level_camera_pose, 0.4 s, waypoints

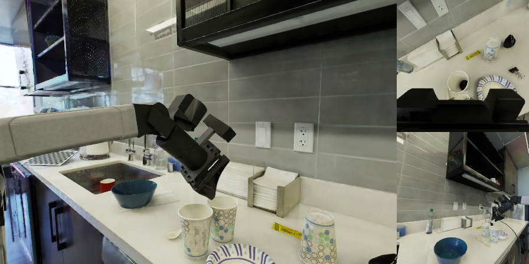R 18 200 520, 59 64 49, 41 29 -86, 39. Camera 370, 0 10 99, 100 1 0
R505550380559564549541529414039

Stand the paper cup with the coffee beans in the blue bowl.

R520564386560563549540529413040
